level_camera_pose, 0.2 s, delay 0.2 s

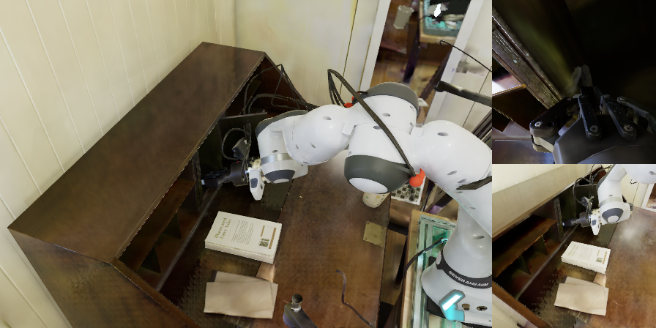R -148 849 854, -96 26 2, 14 45 88, 19. Camera 901, 0 67 74, 100 0 0
R463712464404526502514545588019

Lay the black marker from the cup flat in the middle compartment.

R457719468404528505518546587000
